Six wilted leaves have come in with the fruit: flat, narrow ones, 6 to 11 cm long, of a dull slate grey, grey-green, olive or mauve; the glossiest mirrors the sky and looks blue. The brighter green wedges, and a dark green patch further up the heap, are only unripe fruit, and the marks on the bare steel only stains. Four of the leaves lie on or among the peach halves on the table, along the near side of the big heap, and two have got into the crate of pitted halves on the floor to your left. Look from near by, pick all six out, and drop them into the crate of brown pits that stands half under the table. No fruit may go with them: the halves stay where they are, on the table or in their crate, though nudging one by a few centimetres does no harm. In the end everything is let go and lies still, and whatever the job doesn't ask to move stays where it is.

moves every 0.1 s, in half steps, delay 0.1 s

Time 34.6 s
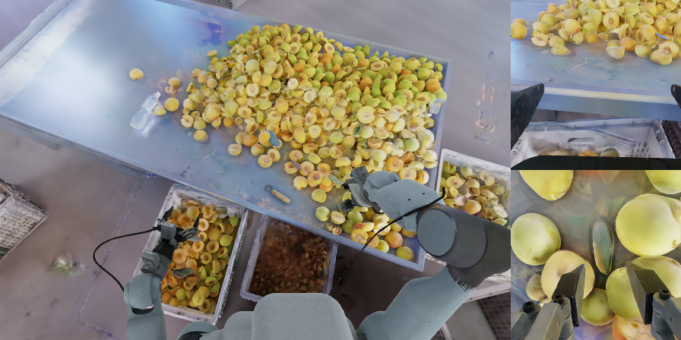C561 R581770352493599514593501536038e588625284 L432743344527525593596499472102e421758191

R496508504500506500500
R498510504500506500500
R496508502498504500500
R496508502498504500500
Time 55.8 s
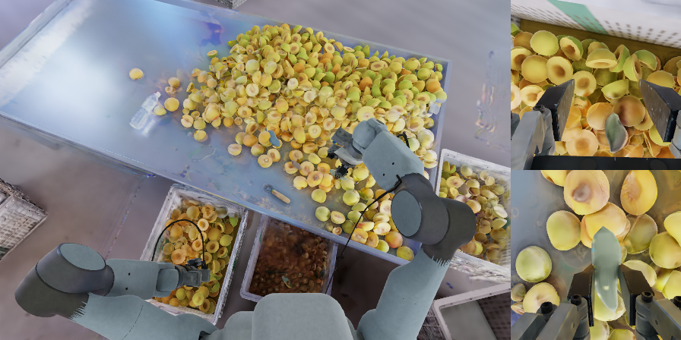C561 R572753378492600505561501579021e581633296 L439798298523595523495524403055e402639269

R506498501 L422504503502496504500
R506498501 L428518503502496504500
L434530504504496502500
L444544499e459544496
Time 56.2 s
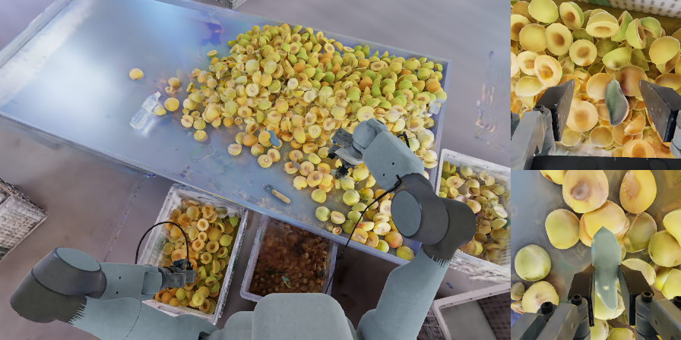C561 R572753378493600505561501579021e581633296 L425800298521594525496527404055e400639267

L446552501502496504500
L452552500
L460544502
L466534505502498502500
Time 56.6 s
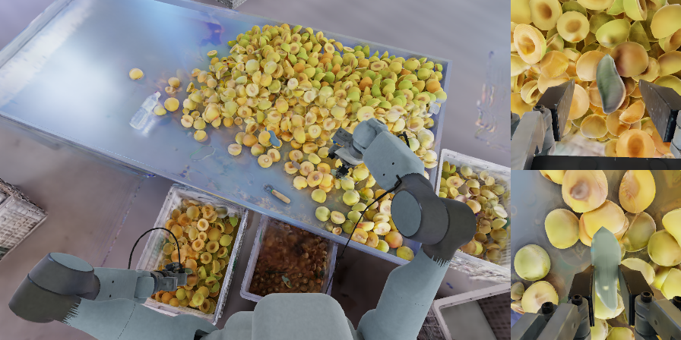C561 R572753378493600505561500579020e581633296 L415810297520594527498527404055e392649267

L472528507
L478524504
L482518504502500502500
L486514503
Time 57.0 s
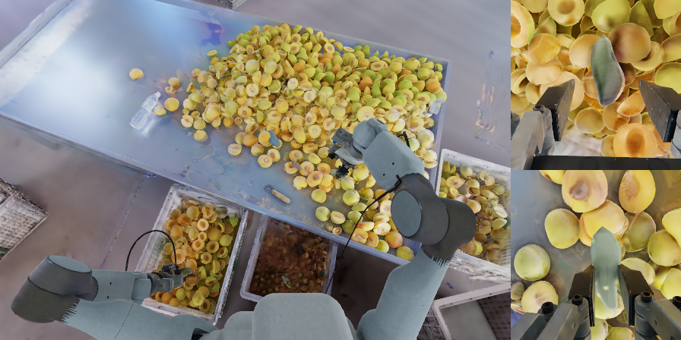C561 R572753378493600505561500579020e581633296 L411816297519594528499528404055e388654267

L488512503
L488508505
L490508505
L492508505
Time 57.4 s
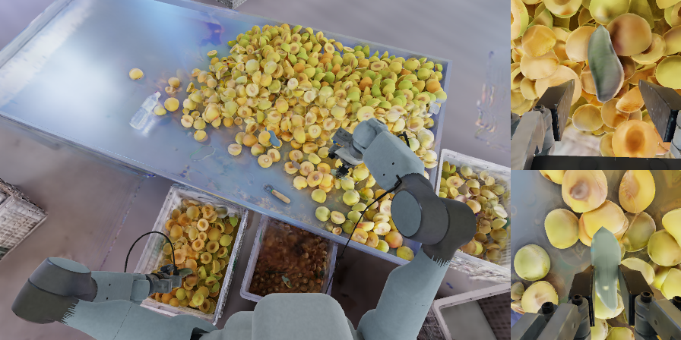C561 R572753378493600505561500579020e581633296 L409818297519594528499529404055e387657266

L492508505
L492508505502500500500
L494504505
L496500502
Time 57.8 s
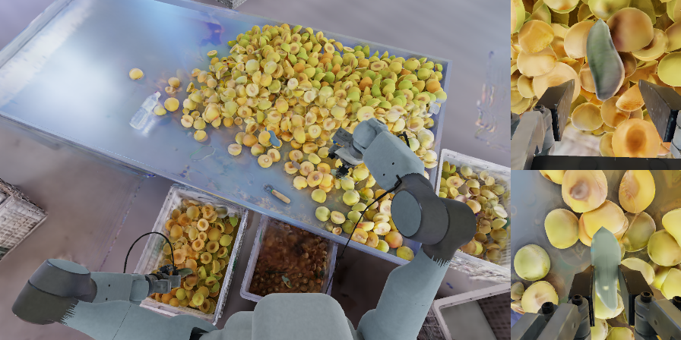C561 R572753378493600505561500579020e581633296 L407820297519594529499529404055e386659266

L498500502
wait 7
L500506502502498500500
L502512504502496500500
L502512502
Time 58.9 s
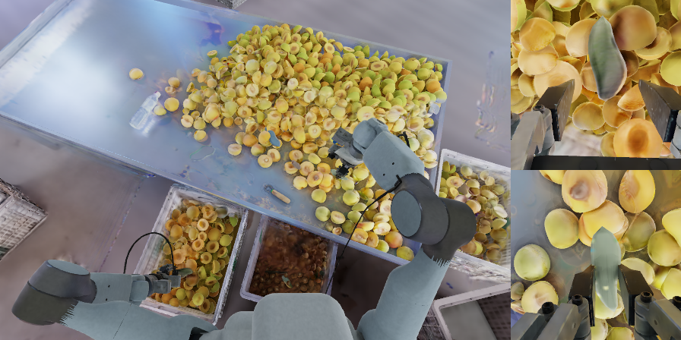C561 R572753378493600505561500579020e581633296 L407821298518594530500530405055e385660265

L502510502502496500500
L500512502502494500500
L504512502
L502512504502496500500
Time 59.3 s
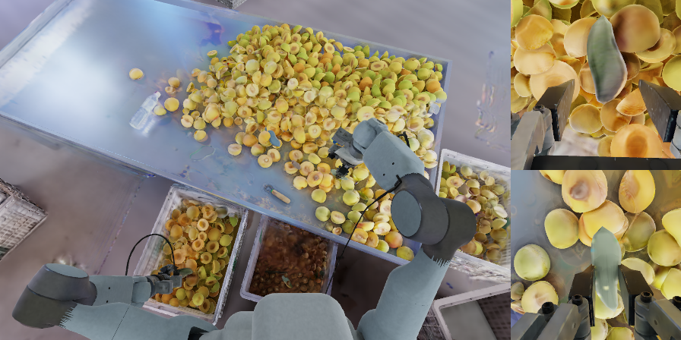C561 R572753378493600505561500579020e581633296 L408823298518593531502531405055e383663264

L502514504504496500500
L502514502
L500512502502496498500
L500512504502494500500
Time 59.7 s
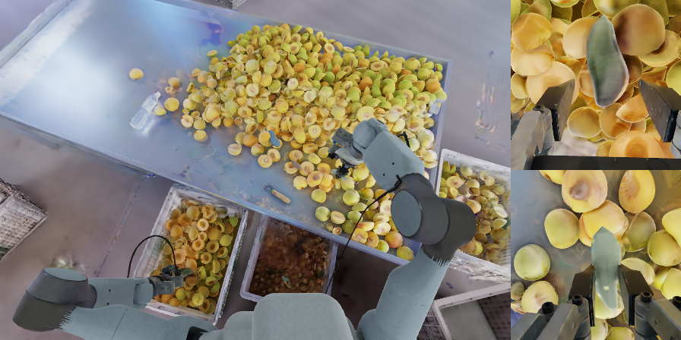C561 R572753378493600505561500579020e581633296 L408826299517593533505533406055e381666262

L502512502
L504512502502496498500
L502514502
L500514502502496500500
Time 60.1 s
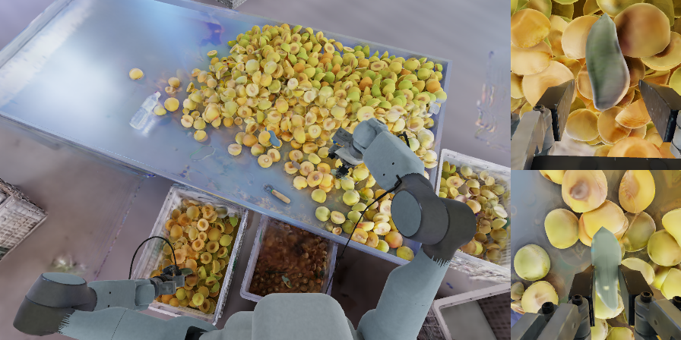C561 R572753378493600505561500579020e581633296 L408829299517592535508534406055e379670260

L502512504504496500500
L504512502502496500500
L502512502502496500500
L503512506
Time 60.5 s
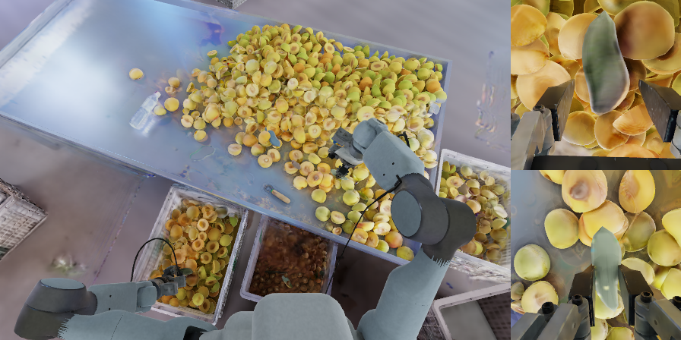C561 R572753378493600505561500579020e581633296 L409831300516592537510536407055e378674258

L500514504
L500510504500498500500
L500510504
L503512506
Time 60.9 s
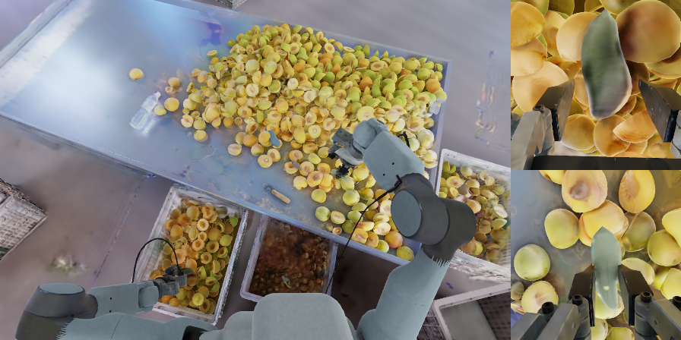C561 R572753378493600505561500579020e581633296 L409833301515591538512536408055e376677255

L502510504
L502510504
L502512504
L500510504
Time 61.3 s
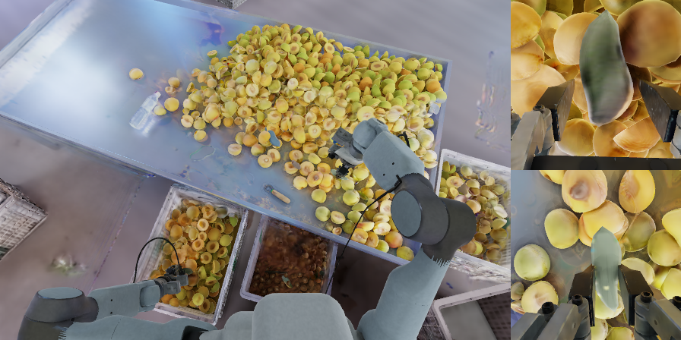C561 R572753378493600505561500579020e581633296 L409835301515591538512536408055e375680253

L501510506
L503512506
L500500500
L500500500500500500500
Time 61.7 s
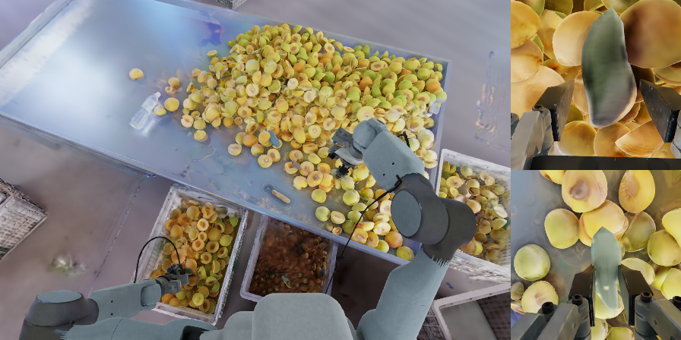C561 R572753378493600505561500579020e581633296 L409836302514591538511537408056e375682252

L506506499
hold
hold
hold
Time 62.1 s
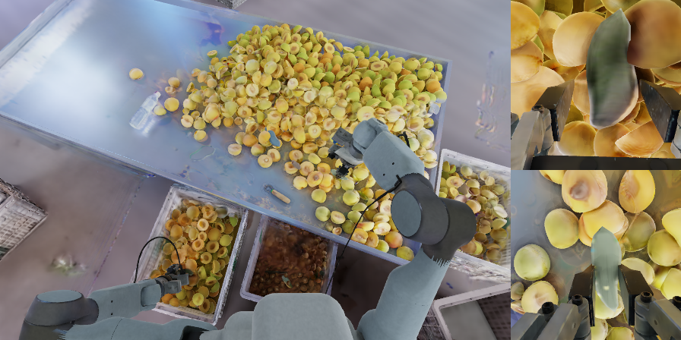C561 R572753378493600505561500579020e581632295 L409836302515591538511536407056e375682251

R495502492 L500500498504500500494
R493502487 L500500496508498501494
R481504468500502502490 L501502490510498501488
R474504454 L501502490514498501491
R466506439500502504490 L499500492508498499460
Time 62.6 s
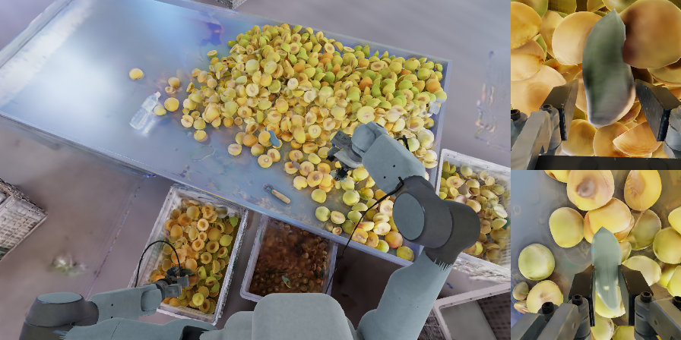C561 R570753373493600506562499579020e582630292 L409836301514588545511543411045e374683251

R466508433502502504490 L499492492500498498460
R463508427502502504490 L498492496500500500462
R461508425e492468459 L500496498500500500462
R461510427500502504490e490472461 L502500498500500500463
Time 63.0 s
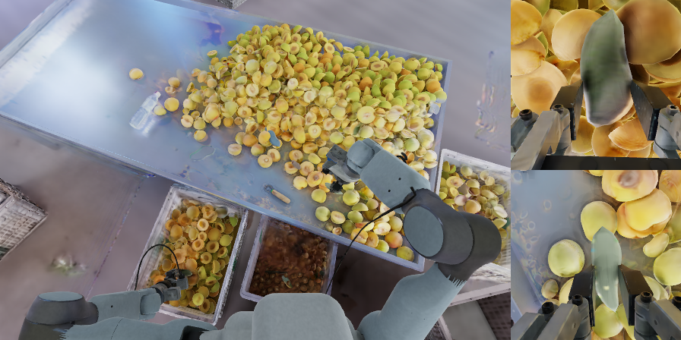C561 R564754362492599509564499577020e583624285 L409835301514588545512544411039e375682252

R465510427
R467508427500502502490 L498478498
R463508429502502502490 L496456498
R463508427 L498442498
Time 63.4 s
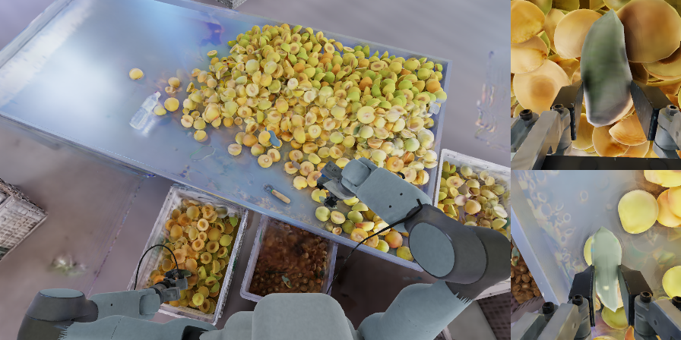C561 R558755349490599511566498575020e581619277 L408833300513588545512544411039e376678254

R461508425500500502490 L504438496
R461508429502502504490e515486463 L512434497
R463508429e519488464 L518430496
R463508427500500504490 L520432496
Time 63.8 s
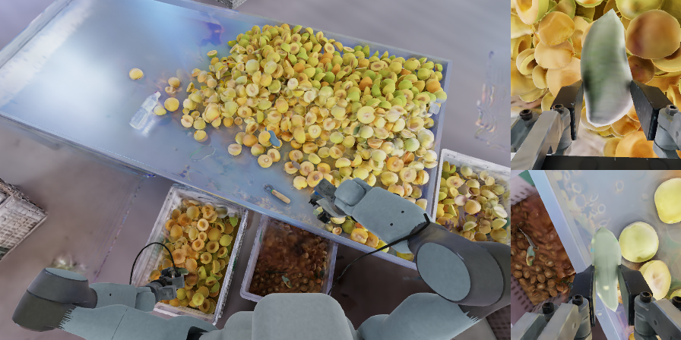C561 R550757335489599513567497574020e581615269 L409818300513588545512544411039e384662263

R463508427502500504490 L518436498
R465508429502502502490 L512462499
R465510429500502502490e514494475 L506488499
R468518435502500502490e525502492
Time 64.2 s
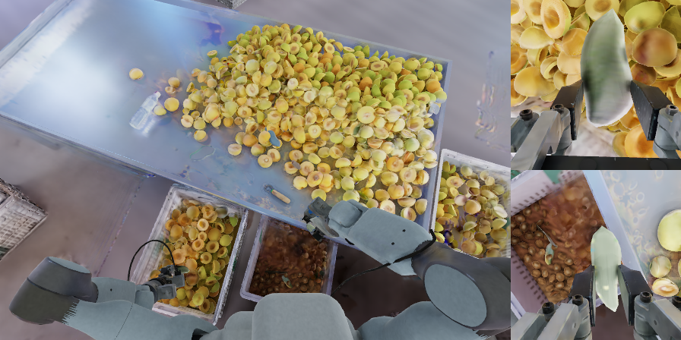C561 R544758323488598515569497573020e581613263 L411810300514588545512544411038e389653266

R468528437502500504490
R470542440
R477552446500502502490
R479558448e528534568
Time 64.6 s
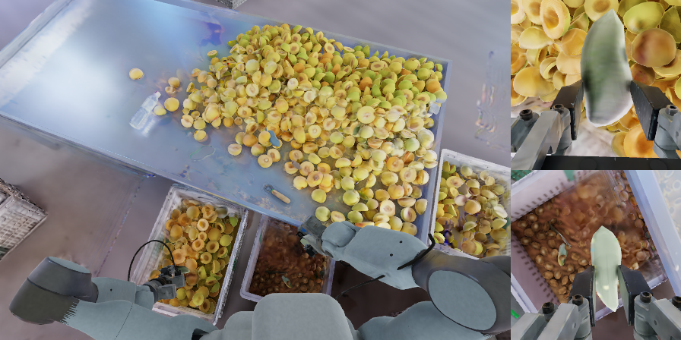C561 R537765312486597519570496571020e583615267 L411810300514588545512544411038e389653266

R479560448500502502490e540548583
R471560448
R477560446498502502490
R482562453e505566594
